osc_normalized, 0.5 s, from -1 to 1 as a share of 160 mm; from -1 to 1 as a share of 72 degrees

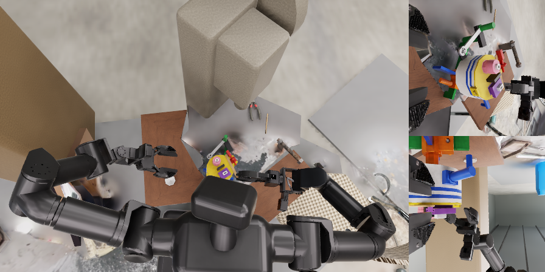R 246 -81 161, 3 100 1, 2 -1 100, 24. L 279 180 182, 7 -81 -58, -100 -9 1, 55. Camera 20 58 1302, 32 1 -95, 6 -100 1

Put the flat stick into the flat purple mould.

[-0.001, 0.005, 0.000, 0.000, -0.002, 0.004, 1.00, 0.000, 0.000, 0.000, 0.000, 0.000, 0.000, -0.34]
